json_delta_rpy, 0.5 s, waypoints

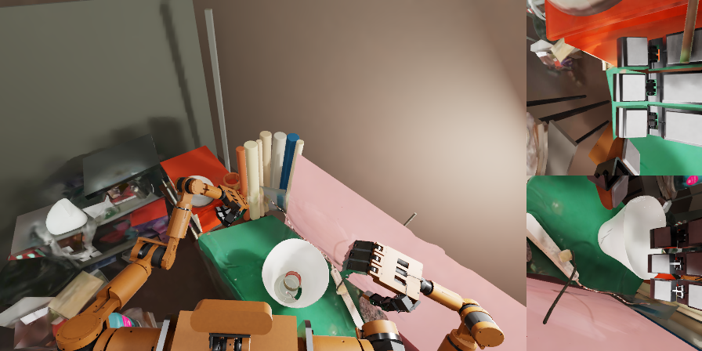R 218 -409 343, 0 11 -99, -96 -28 -3, 61, tips -132 -49 135, -163 -118 131, -140 -147 129, -116 -172 116. L 525 134 171, -59 61 -53, 74 16 -65, 5, tips -135 70 118, -104 76 110, -79 100 109, -57 124 98. Camera -52 -51 1210, 66 0 -75, 3 -100 3

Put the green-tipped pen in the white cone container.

{"right": {"position": {"x": -0.2, "y": 0.1, "z": -0.2}, "rotation": {"roll": 0.0, "pitch": 0.1, "yaw": 0.0}, "grip": 0.53, "thumb": {"thumb_x": 0.0, "thumb_y": -0.3, "thumb_z": -0.2}, "index": {"index_x": 0.4, "index_y": 0.3, "index_z": 0.1}, "middle": {"middle_x": 0.4, "middle_y": 0.3, "middle_z": 0.1}, "ring": {"ring_x": 0.4, "ring_y": 0.3, "ring_z": 0.1}}, "left": {"position": {"x": -3.1, "y": -2.3, "z": 18.7}, "rotation": {"roll": -0.2, "pitch": -0.4, "yaw": 0.1}, "grip": 0.03, "thumb": {"thumb_x": 0.1, "thumb_y": -0.2, "thumb_z": 0.2}, "index": {"index_x": -0.5, "index_y": 0.6, "index_z": 0.4}, "middle": {"middle_x": -0.3, "middle_y": 0.3, "middle_z": 0.2}, "ring": {"ring_x": -0.5, "ring_y": 0.5, "ring_z": 0.3}}}
